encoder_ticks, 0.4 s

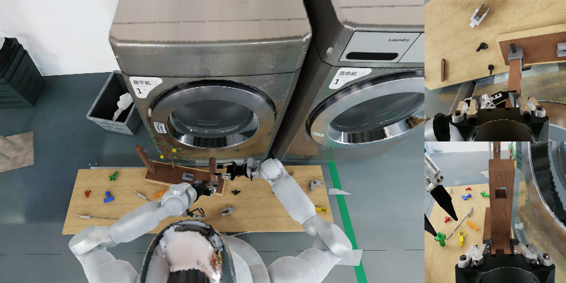R joints -32 48 -11 85 24 -11 -53, 496 -37 329, 19 86 -47, 98 -22 1, 30. L joints 30 -52 25 -125 81 -41 60, 412 -29 384, 47 -46 -76, 47 86 -23, 48. Camera 41 -41 1491, 47 1 -88, -3 -100 -2
1683,2590,1923,3016,2327,1918,1450,30,2386,1461,2335,625,2967,1580,2731,48

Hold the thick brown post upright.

1681,2589,1920,3014,2323,1912,1451,0,2021,1367,2488,690,2575,1719,3046,53
